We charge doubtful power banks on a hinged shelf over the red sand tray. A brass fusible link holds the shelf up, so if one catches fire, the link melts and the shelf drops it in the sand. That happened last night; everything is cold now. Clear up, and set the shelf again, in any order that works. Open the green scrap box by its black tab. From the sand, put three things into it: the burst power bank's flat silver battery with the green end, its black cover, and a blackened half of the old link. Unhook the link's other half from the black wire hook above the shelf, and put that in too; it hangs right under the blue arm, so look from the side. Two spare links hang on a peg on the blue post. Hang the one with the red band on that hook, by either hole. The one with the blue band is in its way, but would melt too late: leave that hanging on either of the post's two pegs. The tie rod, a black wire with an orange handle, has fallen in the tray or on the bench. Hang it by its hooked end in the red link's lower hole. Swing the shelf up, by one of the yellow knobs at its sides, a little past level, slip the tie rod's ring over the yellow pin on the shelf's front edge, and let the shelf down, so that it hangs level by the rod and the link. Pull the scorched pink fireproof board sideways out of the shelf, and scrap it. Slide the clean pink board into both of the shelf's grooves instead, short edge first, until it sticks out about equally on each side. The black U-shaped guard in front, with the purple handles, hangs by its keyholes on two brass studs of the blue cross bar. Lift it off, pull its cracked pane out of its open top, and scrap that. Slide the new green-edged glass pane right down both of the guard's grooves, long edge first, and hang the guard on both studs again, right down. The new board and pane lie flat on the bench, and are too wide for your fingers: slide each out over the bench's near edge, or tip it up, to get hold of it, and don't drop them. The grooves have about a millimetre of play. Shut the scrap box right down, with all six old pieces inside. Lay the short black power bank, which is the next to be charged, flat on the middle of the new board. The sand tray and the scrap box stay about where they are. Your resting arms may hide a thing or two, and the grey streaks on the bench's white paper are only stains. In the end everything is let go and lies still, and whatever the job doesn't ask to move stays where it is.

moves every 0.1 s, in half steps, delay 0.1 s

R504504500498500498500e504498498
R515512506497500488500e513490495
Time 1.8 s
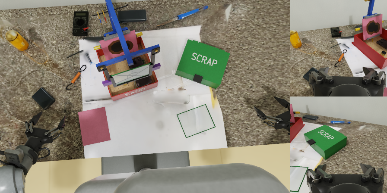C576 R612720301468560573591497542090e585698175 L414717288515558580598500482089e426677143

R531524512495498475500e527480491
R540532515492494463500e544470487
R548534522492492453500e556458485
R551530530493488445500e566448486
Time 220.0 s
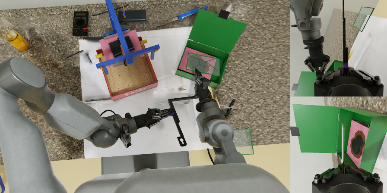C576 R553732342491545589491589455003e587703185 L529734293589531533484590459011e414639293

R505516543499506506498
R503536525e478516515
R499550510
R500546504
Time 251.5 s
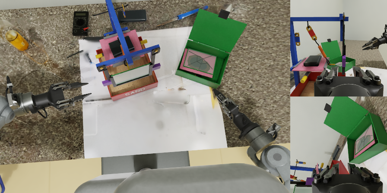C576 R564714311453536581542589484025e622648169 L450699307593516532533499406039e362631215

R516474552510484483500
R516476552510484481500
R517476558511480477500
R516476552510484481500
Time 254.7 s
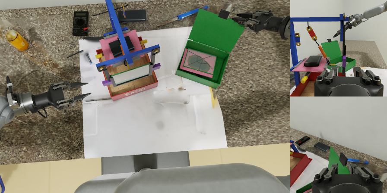C576 R583698378438556554572515567030e637624251 L450699307593516533533499406039e362632214

R499506510503494494500
R499506510503494494500
R499506508500496496500
R498504504
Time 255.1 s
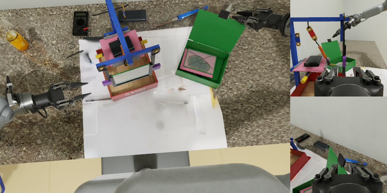C576 R584699380438557553571512569030e637623253 L450699307593516533533499406039e362632214

R496504502
R496502500
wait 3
R485514510
R473524521
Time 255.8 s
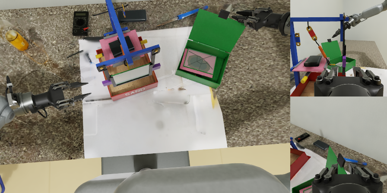C576 R583699381438557553571512570030e636623254 L450699307593516533533499406039e362632214

R467534524
R467536526
R472518499510494497500
R475496471521490494500
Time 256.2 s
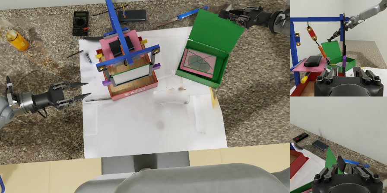C576 R577704385438557553570510571030e634623259 L450699307593516533533499406039e362632214

R484488450523488495500
R484484448525486495500
R483486444529484493500
R481488437531482492500
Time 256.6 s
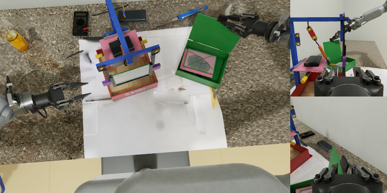C576 R573702376435551556562494578030e637625251 L450699307593516533533499406039e362632214

R480496433531482492500
R480500435529484489500
R480508435528484487500
R478510435530482487500
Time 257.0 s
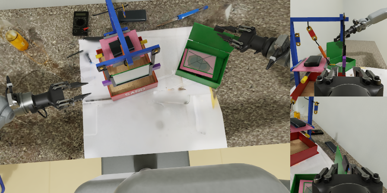C576 R568702364431544558550471582030e641629239 L450699307593516533533499406039e362632214

R479518437528482485500
R481528437526484483500
R481532439526484481500
R479536439526486481500
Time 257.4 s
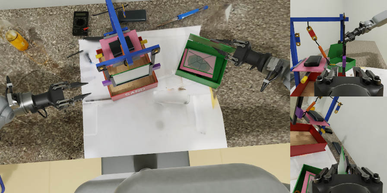C576 R564706352429541557534448579030e642632230 L450699307593516533533499406039e362632214

R481542443524486481500
R480546445525486479500
R484550450523488477500
R482552451523488477500
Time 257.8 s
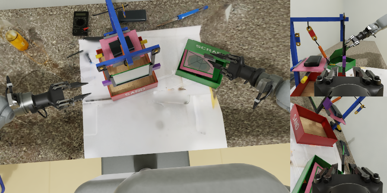C576 R561714342429541558516429569030e642634225 L450699307593516533533499406039e362632214

R485558458523490475500
R485562460523490475500
R482564462521490474500
R484566466521492474500
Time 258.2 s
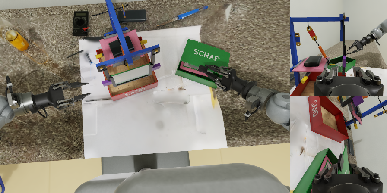C576 R559725335434543561497417555030e642633226 L450699307593516533533499406039e362632214

R487542478512494483500
R486540480508494485500
R493536489514496484500
R490538483512496487500
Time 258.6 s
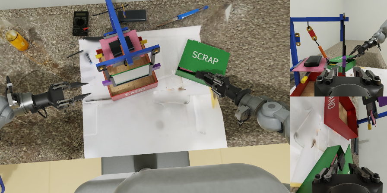C576 R557734332439545565482412543030e642632234 L450699307593516533533499406039e362632214

R490534485507496489500
R493530491507496489500
R493524493507498491500
R495514495
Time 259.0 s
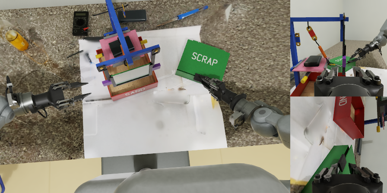C576 R557740330441545567475411538030e641631240 L450699307593516533533499406039e362632214

R495512495502498496500
R496510498
R497512496502498496500
R496512498505498495500
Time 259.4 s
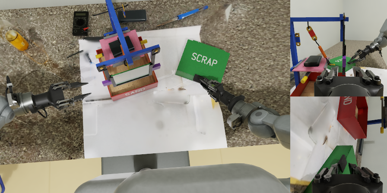C576 R557742330442546568472411536030e639631245 L450699307593516533533499406039e362632214

R496512498505498495500
R497514496502498496500
R497508496
R498504496
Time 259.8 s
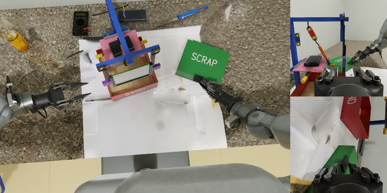C576 R556744330443546569469411534030e639632247 L450699307593516533533499406039e362632214

hold
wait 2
R512490483
R524480469
R538466466
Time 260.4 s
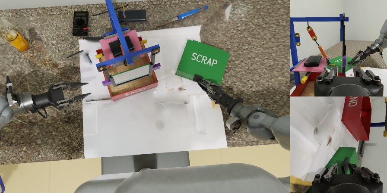C576 R557743327442546567468411533030e640632243 L450699307593516533533499406039e362632214

R538456470
R537438478504506500512
R534424484504506500512
R534414486504506502517
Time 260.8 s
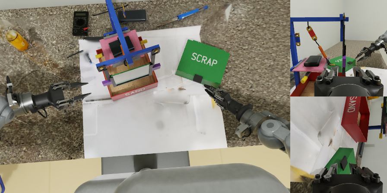C576 R562736319442547566467412534036e642633217 L450699307593516533533499406039e362632214

R534416482504506502510
R526450489502506500506
R514480498
R504498500
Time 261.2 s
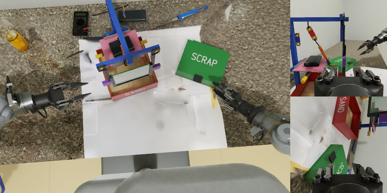C576 R566723317443546569469411534049e639634196 L450699307593516533533499406039e362632214

hold
hold
hold
hold
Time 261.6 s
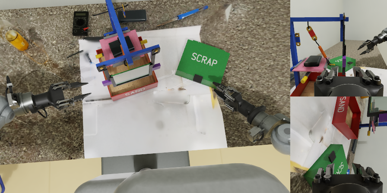C576 R566723317443546569469411534049e639634196 L450699307593516533533499406039e362632214

hold
hold
hold
hold
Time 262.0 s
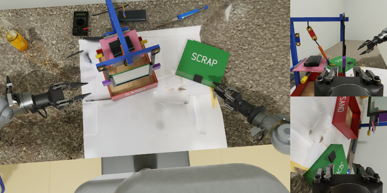C576 R567723317443546569469411534049e639634196 L450699307593516533533499406039e362632214

hold
hold
hold
hold
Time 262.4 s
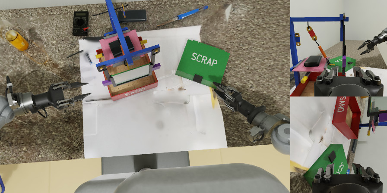C576 R567723317443546569469411534049e639634196 L450699307593516533533499406040e362632214

done
